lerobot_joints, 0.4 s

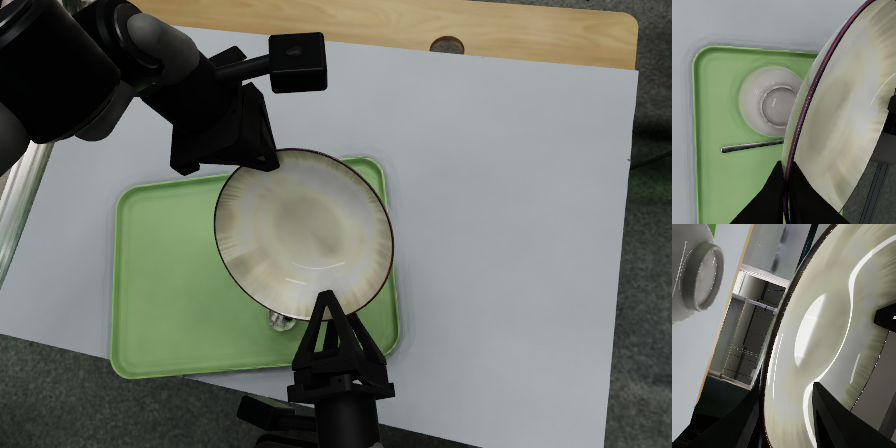R joints -32 36 -92 -111 -62 68 9, 412 -4 158, 95 28 -11, 2 33 94, 27. L joints -70 24 -58 -72 16 50 -75, 528 65 238, -12 -34 -93, -94 -26 22, 3. Camera 349 -105 717, 25 19 -95, 16 -98 -15
{"right_j1.pos": -32.2, "right_j2.pos": 36.5, "right_j3.pos": -92.1, "right_j4.pos": -111.0, "right_j5.pos": -61.5, "right_j6.pos": 67.7, "right_j7.pos": 9.0, "right_grip.pos": 30, "left_j1.pos": -69.8, "left_j2.pos": 24.2, "left_j3.pos": -57.9, "left_j4.pos": -72.0, "left_j5.pos": 16.0, "left_j6.pos": 50.0, "left_j7.pos": -74.8, "left_grip.pos": 3}

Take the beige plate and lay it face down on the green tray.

{"right_j1.pos": -32.1, "right_j2.pos": 37.0, "right_j3.pos": -93.2, "right_j4.pos": -111.9, "right_j5.pos": -61.9, "right_j6.pos": 69.5, "right_j7.pos": 9.1, "right_grip.pos": 31, "left_j1.pos": -69.8, "left_j2.pos": 24.9, "left_j3.pos": -57.7, "left_j4.pos": -73.1, "left_j5.pos": 16.4, "left_j6.pos": 50.0, "left_j7.pos": -73.7, "left_grip.pos": 0}
